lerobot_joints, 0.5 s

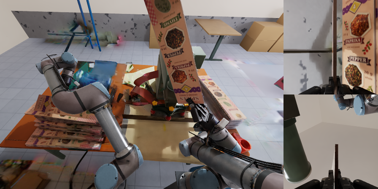R joints -68 -76 -153 85 117 25, 272 -144 510, 50 68 53, -84 54 9, 8. L joints -50 -138 -38 -142 130 120, 446 671 271, -86 10 -50, 50 -6 -86, 7. Camera -87 72 920, 68 1 -73, 4 -100 2
{"right_j1.pos": -67.7, "right_j2.pos": -76.4, "right_j3.pos": -153.0, "right_j4.pos": 85.4, "right_j5.pos": 116.7, "right_j6.pos": 24.6, "right_grip.pos": 10, "left_j1.pos": -49.6, "left_j2.pos": -138.3, "left_j3.pos": -38.3, "left_j4.pos": -142.2, "left_j5.pos": 129.9, "left_j6.pos": 119.7, "left_grip.pos": 8}

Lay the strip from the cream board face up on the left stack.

{"right_j1.pos": -65.9, "right_j2.pos": -76.1, "right_j3.pos": -153.5, "right_j4.pos": 83.3, "right_j5.pos": 116.9, "right_j6.pos": 23.6, "right_grip.pos": 0, "left_j1.pos": -48.7, "left_j2.pos": -140.4, "left_j3.pos": -34.6, "left_j4.pos": -142.2, "left_j5.pos": 130.1, "left_j6.pos": 121.3, "left_grip.pos": 0}
